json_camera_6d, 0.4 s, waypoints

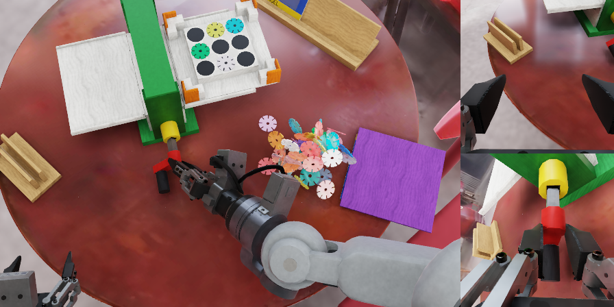R -94 17 990, -64 -43 64, 65 15 75, 22. L -274 155 826, -8 -56 83, 100 -8 4, 74. Camera 971, 0 -41 -91
{"right": {"position": [-0.094, 0.017, 0.990], "rotation": [0.417, -0.889, -0.188, 0.650, 0.147, 0.746], "gripper": 0.022}, "left": {"position": [-0.274, 0.155, 0.826], "rotation": [-0.044, -0.826, -0.561, 0.996, -0.079, 0.038], "gripper": 0.074}}

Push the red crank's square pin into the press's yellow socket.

{"right": {"position": [-0.097, 0.005, 0.995], "rotation": [0.418, -0.888, -0.190, 0.651, 0.147, 0.745], "gripper": 0.000}, "left": {"position": [-0.274, 0.155, 0.826], "rotation": [-0.044, -0.827, -0.561, 0.996, -0.079, 0.038], "gripper": 0.074}}
